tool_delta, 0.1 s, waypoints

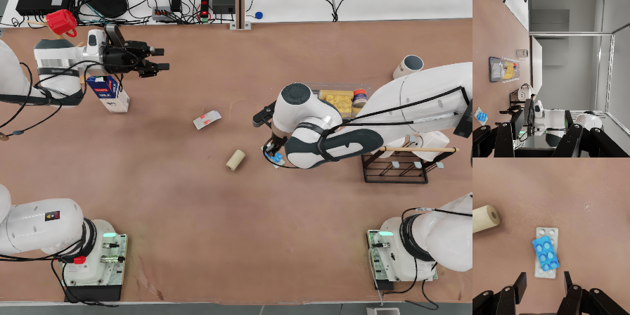R 138 951 394, 0 100 0, 78 0 62, 55. L -232 696 587, 100 0 2, 0 -100 0, 61. Camera 1038, -2 93 36, 100 2 0

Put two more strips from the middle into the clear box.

R504499513500500500512 L500500500500500499499
